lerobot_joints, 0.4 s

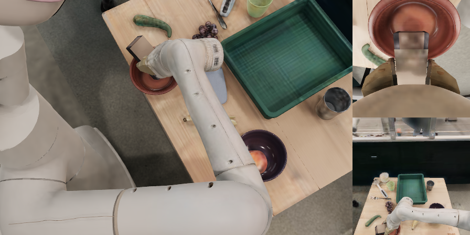R joints -29 70 94 105 -48 60 -36, 340 161 84, -17 55 -81, -95 -31 -1, 62. Camera 147 -332 1156, 15 27 -95, 86 -51 -1
{"j1.pos": -28.7, "j2.pos": 69.6, "j3.pos": 94.1, "j4.pos": 104.6, "j5.pos": -48.3, "j6.pos": 60.1, "j7.pos": -36.3, "grip.pos": 44}

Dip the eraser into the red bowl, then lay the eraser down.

{"j1.pos": -28.9, "j2.pos": 73.4, "j3.pos": 94.2, "j4.pos": 104.3, "j5.pos": -51.4, "j6.pos": 61.2, "j7.pos": -36.1, "grip.pos": 28}
